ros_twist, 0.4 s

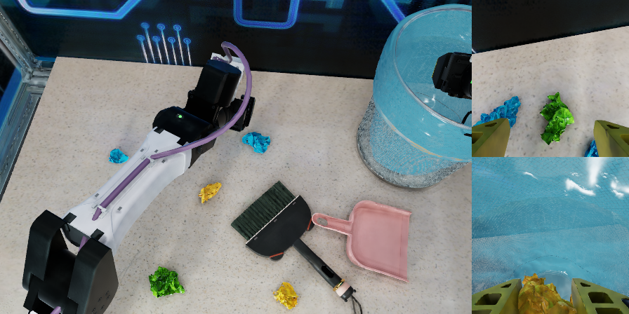R 630 -344 233, 75 -7 -65, -9 -100 0, 34. L 619 58 108, 74 -15 -66, -20 -98 0, 60. Camera 167 7 759, 44 3 -90, 9 -100 1

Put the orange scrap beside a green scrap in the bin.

right_twist: {linear: {x: 0.000, y: -0.001, z: -0.002}, angular: {x: 0.00, y: 0.00, z: 0.01}}
right_gripper: {position: 0.029}
left_twist: {linear: {x: 0.000, y: 0.000, z: 0.000}, angular: {x: 0.00, y: 0.00, z: 0.00}}
left_gripper: {position: 0.059}
